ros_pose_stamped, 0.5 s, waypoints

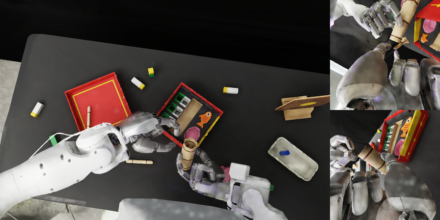R 309 -19 151, 81 55 -20, 49 -82 -29, 37, tips -51 -72 197, -49 -119 198, -26 -77 96, -8 -80 90, 10 -87 79. L 335 32 214, -16 -86 -48, 98 -8 -19, 20, tips -45 81 192, -44 108 192, -25 79 99, -6 81 93, 14 87 84. Camera 257 46 1030, 19 3 -98, 18 -98 0
right_pose: {position: {x: 0.3088, y: -0.0191, z: 0.1508}, orientation: {x: -0.767, y: -0.115, z: -0.569, w: 0.275}}
right_gripper: {position: 0.0366}
right_thumb: {thumb_x: -0.0509, thumb_y: -0.0721, thumb_z: 0.1969}
right_index: {index_x: -0.0487, index_y: -0.1195, index_z: 0.1977}
right_middle: {middle_x: -0.0265, middle_y: -0.0771, middle_z: 0.0956}
right_ring: {ring_x: -0.0084, ring_y: -0.0802, ring_z: 0.0902}
right_little: {little_x: 0.0098, little_y: -0.0866, little_z: 0.0791}
left_pose: {position: {x: 0.3347, y: 0.0322, z: 0.2145}, orientation: {x: 0.601, y: 0.617, z: -0.424, w: 0.280}}
left_gripper: {position: 0.0198}
left_thumb: {thumb_x: -0.0449, thumb_y: 0.0810, thumb_z: 0.1918}
left_index: {index_x: -0.0437, index_y: 0.1080, index_z: 0.1920}
left_middle: {middle_x: -0.0247, middle_y: 0.0792, middle_z: 0.0986}
left_ring: {ring_x: -0.0055, ring_y: 0.0811, ring_z: 0.0932}
left_little: {little_x: 0.0138, little_y: 0.0868, little_z: 0.0836}

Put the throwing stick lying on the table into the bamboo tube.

right_pose: {position: {x: 0.3087, y: -0.0190, z: 0.1508}, orientation: {x: -0.766, y: -0.116, z: -0.569, w: 0.275}}
right_gripper: {position: 0.0000}
right_thumb: {thumb_x: -0.0509, thumb_y: -0.0720, thumb_z: 0.1970}
right_ring: {ring_x: -0.0083, ring_y: -0.0802, ring_z: 0.0903}
left_pose: {position: {x: 0.2888, y: 0.0621, z: 0.0975}, orientation: {x: 0.687, y: 0.662, z: -0.259, w: 0.153}}
left_gripper: {position: 0.0222}
left_thumb: {thumb_x: -0.0445, thumb_y: 0.0818, thumb_z: 0.1914}
left_index: {index_x: -0.0434, index_y: 0.1071, index_z: 0.1916}
